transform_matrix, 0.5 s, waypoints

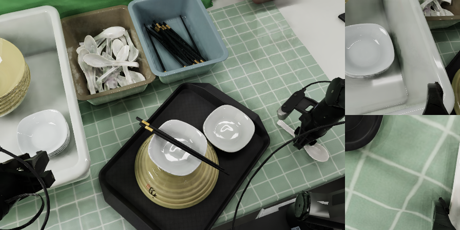R 181 -401 19, -2 3 -100, 47 -88 -3, 29. L 237 207 252, 70 -34 -63, -25 -94 23, 29. Camera 7 21 749, 43 -14 -89, -31 -95 0
right matrix: 0.882 0.470 -0.024 0.181 0.471 -0.882 0.026 -0.401 -0.009 -0.034 -0.999 0.019; gripper: 0.029
left matrix: 0.672 -0.254 0.695 0.237 -0.004 -0.940 -0.341 0.207 0.740 0.226 -0.633 0.252; gripper: 0.029

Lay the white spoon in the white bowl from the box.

right matrix: 0.878 0.478 -0.023 0.180 0.479 -0.878 0.019 -0.400 -0.011 -0.027 -1.000 0.017; gripper: 0.030
left matrix: 0.672 -0.253 0.695 0.237 -0.003 -0.941 -0.340 0.207 0.740 0.226 -0.633 0.252; gripper: 0.030
